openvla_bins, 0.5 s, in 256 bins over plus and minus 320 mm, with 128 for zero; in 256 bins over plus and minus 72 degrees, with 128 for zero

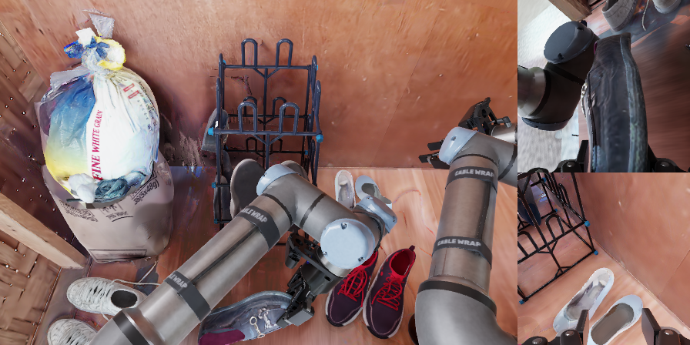R 448 -53 877, -49 8 87, 66 -63 42, 50. L 52 308 724, -55 76 34, 10 -34 93, 48. Camera 1065, 0 -56 -83

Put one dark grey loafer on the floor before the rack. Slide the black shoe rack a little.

128 128 128 128 128 128 147 128 163 165 101 140 158 21
